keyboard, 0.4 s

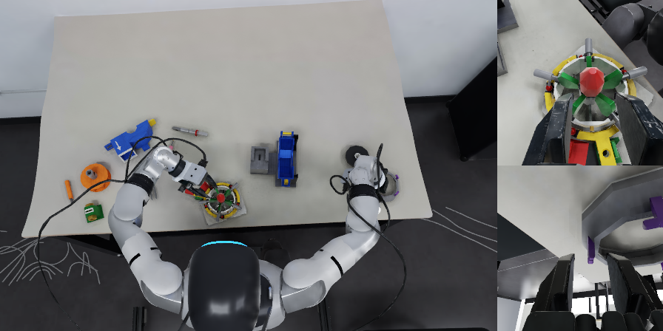R 372 1011 271, 46 87 -21, 40 1 92, 25. L -111 974 275, 69 64 -35, -46 2 -89, 32. Camera 1051, -1 94 34, 100 1 0

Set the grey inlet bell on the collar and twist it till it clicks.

R> x2 L> r1
